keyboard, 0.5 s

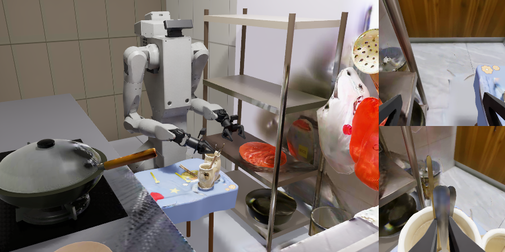R 127 762 1679, 91 33 -25, -27 1 -96, 12. L 286 751 1841, 42 40 -82, -89 1 -45, 89. Camera 938, 0 34 94, 100 0 0

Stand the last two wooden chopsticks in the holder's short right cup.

R> r1 j1 z20 L> x1
